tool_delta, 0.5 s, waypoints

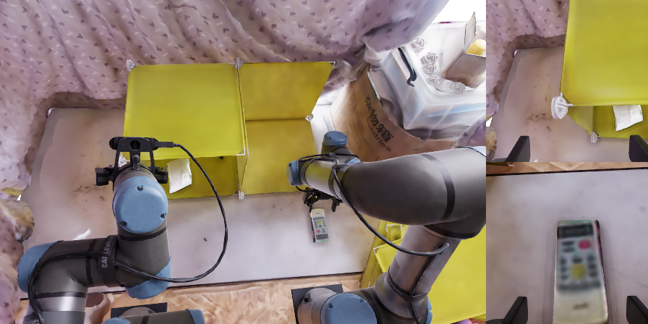R 352 1064 294, 3 83 -56, -100 1 -4, 87. L -234 658 279, -34 77 54, 94 30 17, 88. Camera 1113, 5 91 42, 100 -5 0

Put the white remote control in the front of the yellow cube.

R508505546500500501501 L500500500500500500500
